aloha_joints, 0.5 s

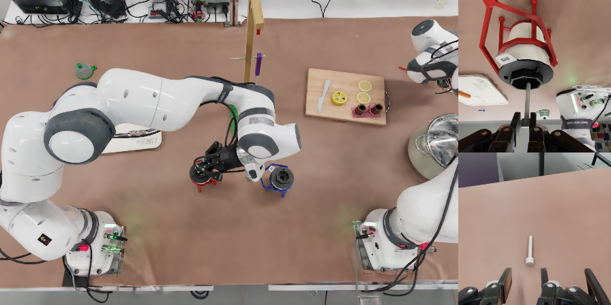R joints -14 42 -6 -96 -56 127 126, 597 -886 60, -15 -69 -71, -98 22 0, 36. L joints -36 42 -48 -92 30 66 -3, 187 128 184, -3 79 -61, -100 -1 2, 12. Camera -92 24 1045, 36 1 -93, 0 -100 -1
[-0.627, 0.735, -0.837, -1.607, 0.532, 1.152, -0.058, 0.14, -0.253, 0.728, -0.103, -1.674, -0.985, 2.220, 2.191, 0.43]

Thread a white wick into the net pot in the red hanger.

[-0.644, 0.765, -0.814, -1.613, 0.554, 1.199, -0.082, 0.00, -0.253, 0.728, -0.103, -1.674, -0.985, 2.220, 2.191, 0.42]
